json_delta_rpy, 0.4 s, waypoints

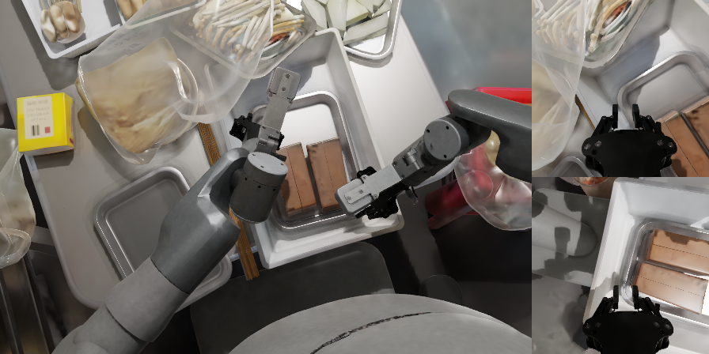R 250 -150 82, -16 49 -86, 97 22 -5, 21. L 439 -21 93, 57 -15 -81, -53 -82 -22, 22. Camera 175 42 1088, 17 -5 -98, -29 -96 0

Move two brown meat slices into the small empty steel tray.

{"right": {"position": {"x": 30.6, "y": 32.6, "z": 0.0}, "rotation": {"roll": 1.9, "pitch": -2.1, "yaw": -30.9}, "grip": 0.60}, "left": {"position": {"x": -55.6, "y": 58.4, "z": 50.0}, "rotation": {"roll": -5.4, "pitch": -1.4, "yaw": 15.2}, "grip": 0.31}}
